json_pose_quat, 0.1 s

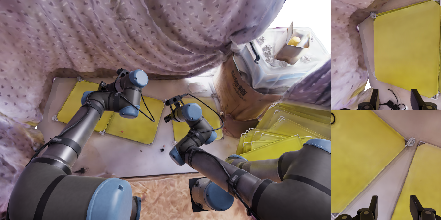R 428 -125 217, 36 16 -92, 40 -92 0, 46. L 528 229 329, 24 63 -74, -26 -69 -67, 46. Camera 64 -7 1098, 41 -8 -91, -9 -99 5
{"right": {"position": [0.428, -0.125, 0.217], "rotation": [0.040, -0.959, -0.199, -0.198], "gripper": 0.046}, "left": {"position": [0.528, 0.229, 0.329], "rotation": [0.356, -0.917, 0.169, -0.064], "gripper": 0.046}}

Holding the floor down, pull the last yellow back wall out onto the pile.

{"done": true}
